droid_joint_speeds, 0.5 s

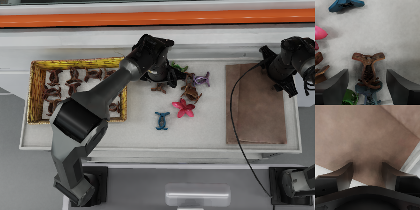R joints 5 103 -57 2 48 67, 311 -270 -59, 4 2 -100, 90 44 5, 51. L joints -35 116 -83 -1 63 -21, 315 68 -44, 0 -1 -100, 24 97 -1, 58. Camera 3 0 846, 25 8 -96, -2 -100 -9

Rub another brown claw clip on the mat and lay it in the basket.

[0.00, 0.00, 0.00, 0.00, 0.00, -0.01, 0.42, 0.01, 0.00, 0.01, -0.01, -0.01, 0.01, 0.80]
